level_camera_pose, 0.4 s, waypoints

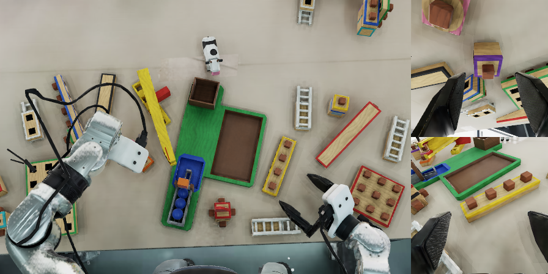R 184 890 170, -69 31 66, 72 19 66, 82. L -213 873 245, -25 97 5, -35 -4 -94, 51. Camera 928, 0 95 31, 100 0 0
R546723293431531566572519566082 L447718311475597505465496406051

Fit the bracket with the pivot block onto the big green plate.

L445728312476597506464497407052
